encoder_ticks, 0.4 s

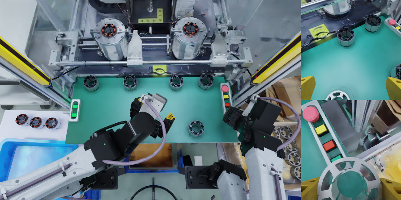R joints -24 51 24 -29 3 4, 209 -331 285, 48 -26 -84, -48 -87 -1, 59. L joints -58 63 32 -4 -19 -16, 221 -22 367, 68 -49 -54, -55 -83 5, 83. Camera 45 -3 944, 34 1 -94, -1 -100 -1
1772,2631,2319,1712,2083,2096,59,1383,2763,2410,2000,1835,1864,83

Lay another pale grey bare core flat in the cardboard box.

1505,2707,2283,1804,1905,1828,19,1296,2841,2365,2124,1795,1867,84
